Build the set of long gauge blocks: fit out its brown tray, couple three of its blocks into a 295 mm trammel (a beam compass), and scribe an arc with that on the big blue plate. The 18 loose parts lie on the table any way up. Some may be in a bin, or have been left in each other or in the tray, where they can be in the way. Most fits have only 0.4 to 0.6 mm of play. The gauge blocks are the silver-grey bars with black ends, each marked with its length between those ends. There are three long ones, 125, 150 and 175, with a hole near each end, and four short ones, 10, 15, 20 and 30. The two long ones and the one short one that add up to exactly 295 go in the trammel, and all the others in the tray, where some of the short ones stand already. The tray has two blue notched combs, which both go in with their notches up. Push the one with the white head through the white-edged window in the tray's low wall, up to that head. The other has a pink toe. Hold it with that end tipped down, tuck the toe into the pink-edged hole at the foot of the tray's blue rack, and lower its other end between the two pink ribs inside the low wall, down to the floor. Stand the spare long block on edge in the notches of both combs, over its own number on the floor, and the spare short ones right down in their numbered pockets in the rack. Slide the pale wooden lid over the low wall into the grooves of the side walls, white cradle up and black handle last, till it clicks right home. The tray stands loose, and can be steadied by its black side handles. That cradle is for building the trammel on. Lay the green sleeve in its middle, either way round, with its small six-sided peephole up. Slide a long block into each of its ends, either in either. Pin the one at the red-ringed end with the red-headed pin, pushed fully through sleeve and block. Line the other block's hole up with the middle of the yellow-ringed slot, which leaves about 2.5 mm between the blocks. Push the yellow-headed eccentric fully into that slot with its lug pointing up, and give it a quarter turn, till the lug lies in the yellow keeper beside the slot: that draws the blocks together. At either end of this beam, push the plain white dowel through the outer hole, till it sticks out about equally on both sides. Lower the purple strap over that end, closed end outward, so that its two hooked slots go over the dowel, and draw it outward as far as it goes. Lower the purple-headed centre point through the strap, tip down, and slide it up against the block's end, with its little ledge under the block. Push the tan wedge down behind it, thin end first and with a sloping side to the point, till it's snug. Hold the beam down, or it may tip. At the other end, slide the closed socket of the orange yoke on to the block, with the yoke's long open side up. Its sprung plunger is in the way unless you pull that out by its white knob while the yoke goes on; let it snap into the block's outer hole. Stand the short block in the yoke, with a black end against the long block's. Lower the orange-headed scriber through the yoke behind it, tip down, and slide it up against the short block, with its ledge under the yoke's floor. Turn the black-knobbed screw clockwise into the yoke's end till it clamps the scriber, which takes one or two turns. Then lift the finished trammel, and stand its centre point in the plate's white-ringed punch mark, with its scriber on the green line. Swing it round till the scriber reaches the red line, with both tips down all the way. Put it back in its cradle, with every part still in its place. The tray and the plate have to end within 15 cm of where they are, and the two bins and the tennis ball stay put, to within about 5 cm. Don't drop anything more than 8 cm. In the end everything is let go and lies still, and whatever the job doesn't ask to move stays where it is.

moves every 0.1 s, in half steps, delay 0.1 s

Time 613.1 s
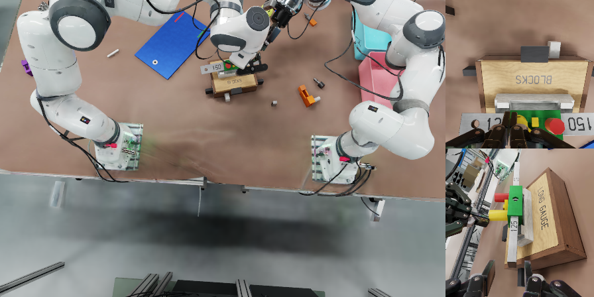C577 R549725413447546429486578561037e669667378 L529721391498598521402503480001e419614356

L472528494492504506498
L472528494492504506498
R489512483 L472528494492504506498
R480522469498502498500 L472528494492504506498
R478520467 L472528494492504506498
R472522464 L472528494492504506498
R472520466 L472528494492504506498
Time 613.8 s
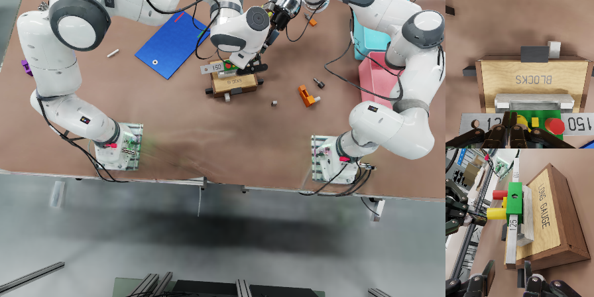C577 R548727411448546428486579560037e669667378 L529721391498598521402503480001e419614356

R474516469e506492498 L472528494492504506498
R476514473e504490498 L472528494492504506498
R481512477 L472528494492504506498
R483512479 L472528494492504506498
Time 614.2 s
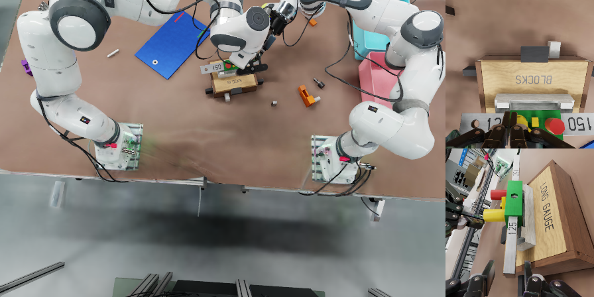C577 R545730407448545428486579559037e669667378 L529721391498598521402503480001e419614356

R485510481 L472528494492504506498
R485510481 L472528494492504506498
R485510481 L472528494492504506498
R487508483 L472528494492506504498
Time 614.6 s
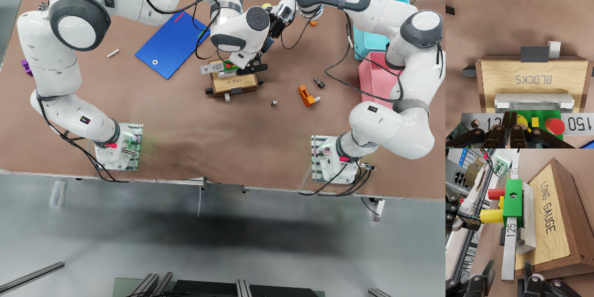C577 R543731405448545428487579559037e668667378 L529721391498598521402503480001e419614356

R489506487 L472528494492506504498
R491502490 L472528494492506506498
R494502494 L472528494492506504498
R496500494 L472528494492504504498
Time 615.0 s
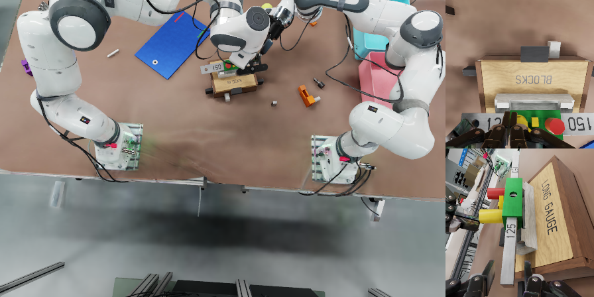C577 R542732403447545428487579559037e668667378 L529721391498598521402503480001e419614356

R498500494 L472528494492504504498
R500500494 L472528494492504504498
R504498498 L472528494492504504498
R506498500 L472528494492504504498
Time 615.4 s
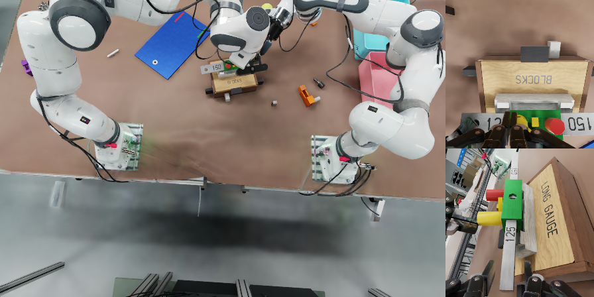C577 R541732403447546429487579561037e669667378 L529721391498598521402503480001e419614356

R504498502 L472528494492504504498
L472528494492504504498
L472528494492504504498
R496498498 L472528494492504504498
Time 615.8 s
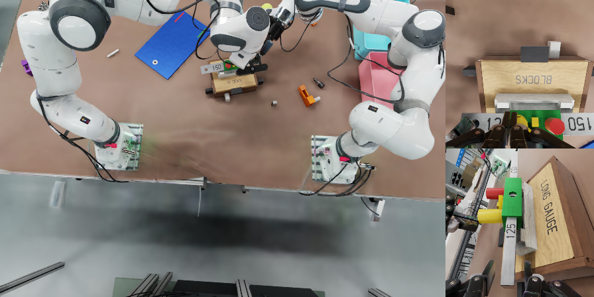C577 R543732403447546429488579561037e670666378 L529721391498598521402503480001e419614356

R496498498 L472528494492504504498
R496498500 L472528494492504504498
R496498500 L472528494492504504498
L472528494492504504498
R496498500 L472528494492504504498
R496498500 L472528494492504504498
L472528494492504504498
L472528494492504504498
L472528494492504504498
L472528494492504504498
L472528494492504504498
L472528494492504504498
L472528494492504504498
L472528494492504504498
L472528494492504504498
L472528494492504504498
L472528494492504504498
L472528494492504504498
L472528494492504504498
R500502502498500500463 L472528494492504504498
R500500502498500500463 L472528494492504504498
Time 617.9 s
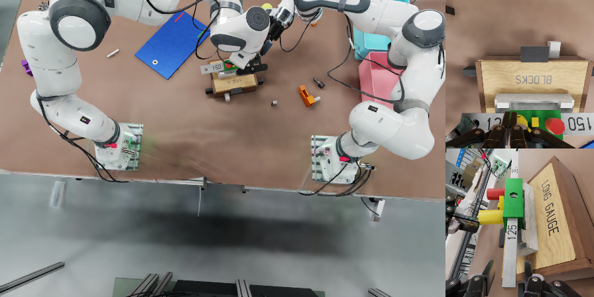C577 R542732402447546429488579560036e669666378 L529721391498598521402503480001e419614356

R500500502498500500465 L472528494492504504498
R500500502500500500480 L472528494492504504498
R500500502500500500486 L472528494492504506498
R500500502500500500486 L472528494492504504498
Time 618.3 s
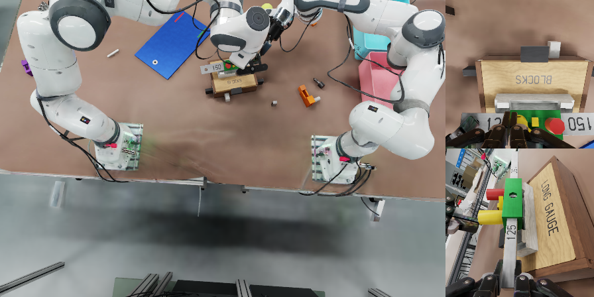C577 R542732402447546429488579560014e669666378 L529721391498598521402503480001e419614356

R500500502500500500486 L472528494492504504498
L472528494492504504498
L472528494492504504498
L472528494492504504498
L472528494492504504498
L472528494492504504498
L472528494492504504498
L472528494492504504498
L472528494492504504498
L472528494492504504498
L472528494492504504498
L472528494492504504498
L472528494492504504498
L472528494492504504498
L472528494492504504498
L472528494492504504498
L472528494492504504498
L472528494492504504498
L480520493492504504498
L486512495492504504498
L492502494492504506498
L498494494492504506498
L496482492492506504498
L493470486492506504498
L481456485490506505498
L469444484490506505498
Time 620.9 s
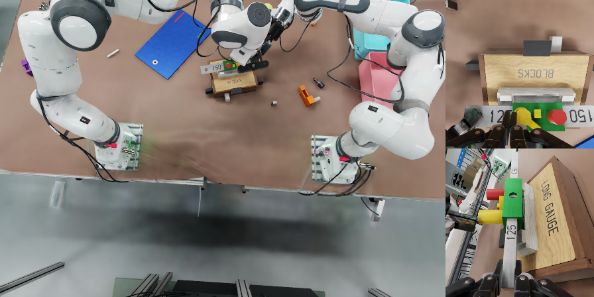C577 R542732402447546429488579560014e669667378 L529718394498598522402503479001e419614356

L471450476490506505498
L472460466490506505498
L477472455490504505498
L481482449488506505498
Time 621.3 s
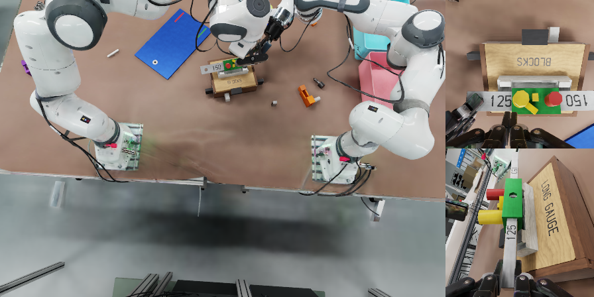C577 R542732402447546429488579560014e669667378 L528714397498597523402503480001e417612356

L481486449488506505498
L481488451488506505498
L482488459490504503498
L482490471494502502498
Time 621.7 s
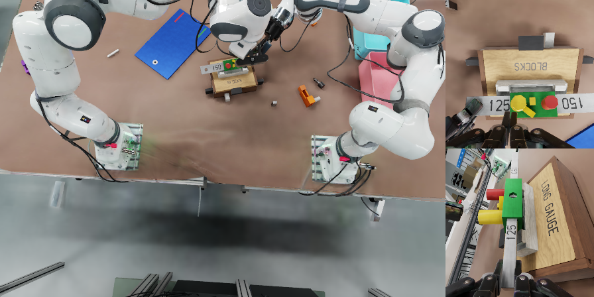C577 R542732403447546429488579560014e669667378 L527713394497598520402501481001e417612355

L485496483
L490500495
L496502498
L502504502
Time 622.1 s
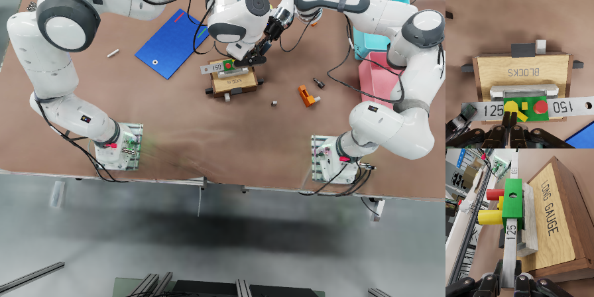C577 R542732403447546429488579560014e669667378 L525711391496598518402499482001e415610353

L506504502
L508502502
L508502500
L508502500
L508502500
L508502500
L508502500
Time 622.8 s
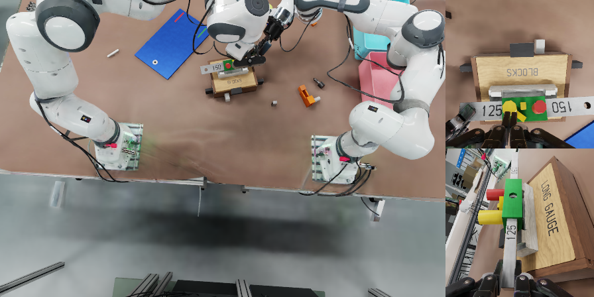C577 R542732403447546429488579560014e669667378 L525712391496598518402499482001e415609353

L506502500
L506502500
L504502500
R500502500508500502490 L504502500
R500502498516502505490 L504502500
R500504496524502507490 L504502500
R502504494528504506490 L504502500
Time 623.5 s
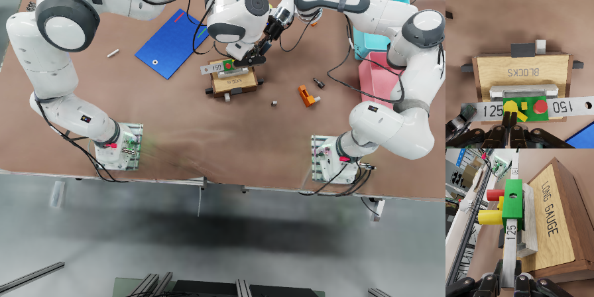C577 R542732403447547430487577562014e670666378 L525712391496598518402500482001e415610353

R502506494532504506490 L504502502
R504506492534504506490 L504500502
R504506492534504506490 L504498502
R504506492534504504490 L504498502
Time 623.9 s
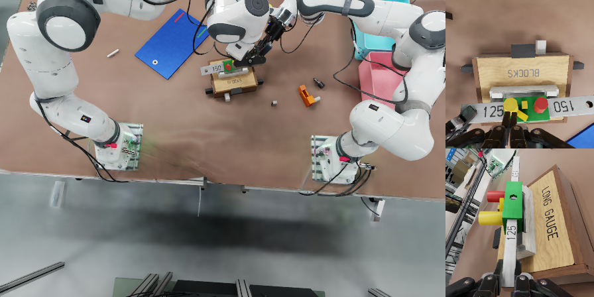C577 R542732403444553436484569571014e674665376 L525712391497598518402500482001e415610354

R504506492534504504490
R504508492536504502490
R504508492536504502490
R506508492534504502490
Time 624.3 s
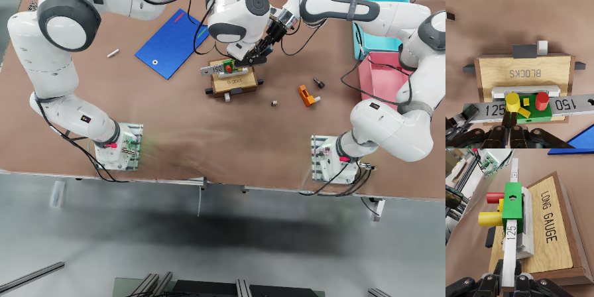C577 R541732403442559444482557580014e678662374 L526712391497598517402500482001e415610354

R505508490534504502490 L496500502
R505510490534504502490 L496500502
R506510492526504500490 L496500502
R506510492518504499490 L496500502
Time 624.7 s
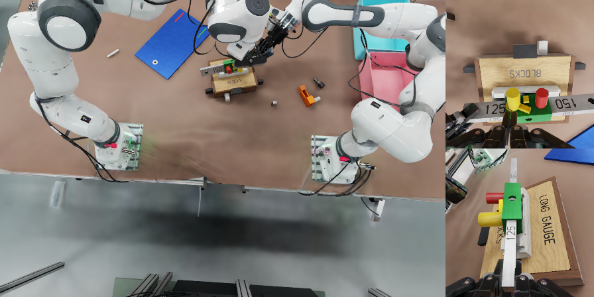C577 R542731402440565454481545587014e682659371 L526712391497598517402500482001e415610354

R504508492510502497490
R504508494506502498490
R504510494506502498490
R504510494506502498490
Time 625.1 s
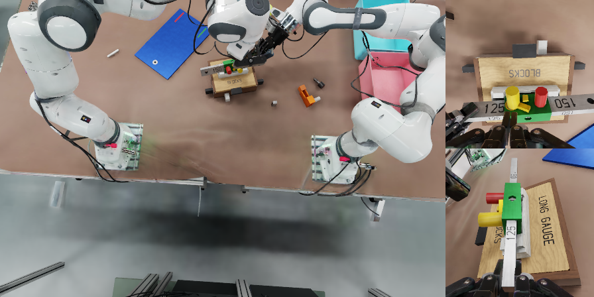C577 R542731402439566457481541589014e683658370 L526712391497598517402500482001e415610354

R504510494504502498490
R504510494
R504510494
R504510494
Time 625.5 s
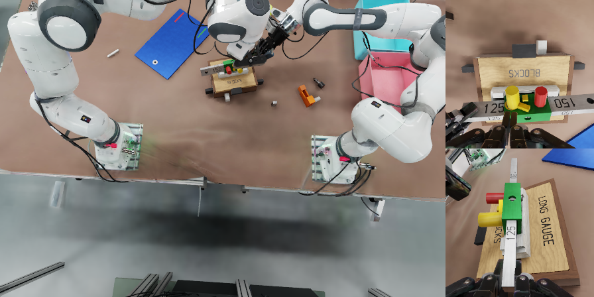C577 R542731402439567458481540590014e683657370 L525712391497598517402500482001e415610354

R504510494
R504510494
R504510494
R504508494
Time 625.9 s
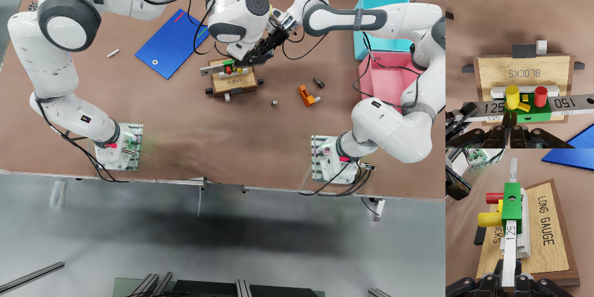C577 R542731402438567458482539590014e683657370 L525712391497598517402500482001e416610354

R504508496
R504508496
R504508494506502500490
R504508494512504503490
R502508494518504505490
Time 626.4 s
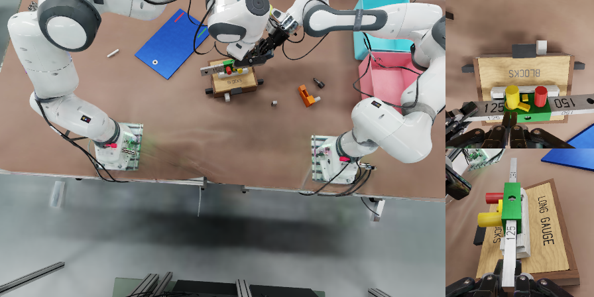C577 R542732402438567459482538591015e684656369 L525712391497598517402500482001e416610354

R502506494520504507490
R502504494520504507490
R500504496520504507490
R500504496520502507490
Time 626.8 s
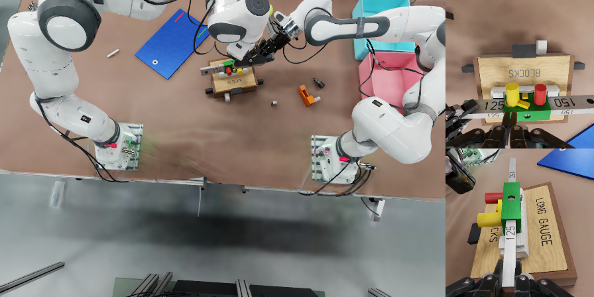C577 R542732402435569468483528594015e687655367 L525712391497598517402500482001e416610354

R500502496522502505490
R500502498522500505490
R500502498522500505490
R500504498522500505490
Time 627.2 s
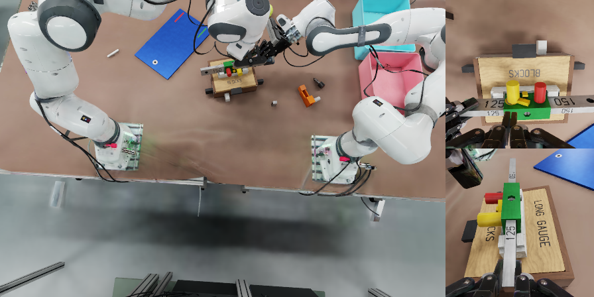C577 R542733401432570477483516597015e688653366 L525712391497598517402500482001e416610354

R500504498522498503490
R500504498522498503490
R500504498522498503490
R500504498516498501490
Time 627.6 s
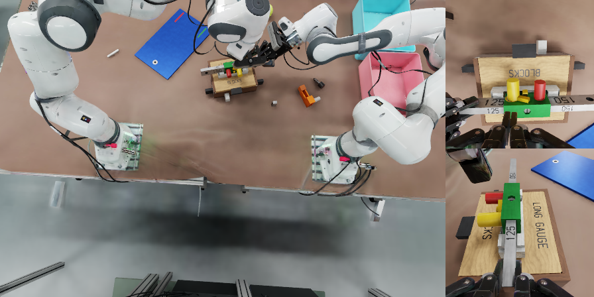C577 R542733401430570485482504598015e689650364 L525712391496598518402500482001e416610354

R500504498508500500490
hold
hold
hold
